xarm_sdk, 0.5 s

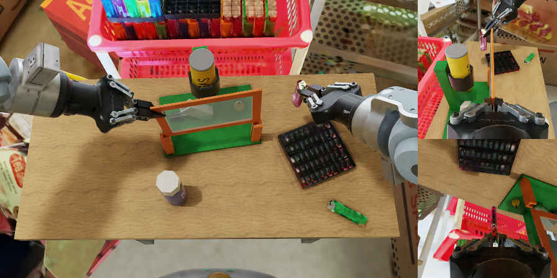R 470 -175 695, 61 35 -71, -49 87 1, 9. L 415 81 727, 10 -74 -67, -99 -13 0, 4. Camera 136 -29 1364, 34 4 -94, -1 -100 -4
right.set_servo_cartesian([469.6, -175.2, 695.3, 179.6, 45.0, -150.7])
right.set_gripper_position(77)
left.set_servo_cartesian([415.3, 81.2, 726.9, 179.9, -48.1, -82.2])
left.set_gripper_position(33)

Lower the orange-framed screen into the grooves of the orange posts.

right.set_servo_cartesian([469.9, -175.4, 695.4, 179.6, 45.0, -150.6])
right.set_gripper_position(0)
left.set_servo_cartesian([415.1, 85.2, 719.8, 180.0, -47.1, -82.2])
left.set_gripper_position(0)
